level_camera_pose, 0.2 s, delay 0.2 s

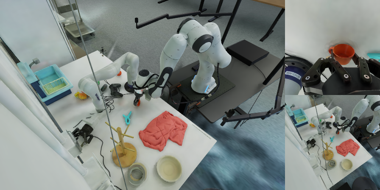R -46 1017 798, -16 99 5, -33 0 -95, 57. Camera 1049, 0 76 65, 100 0 0
R488754450484599505467500405057

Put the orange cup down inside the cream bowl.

R488742449486599503472499404017
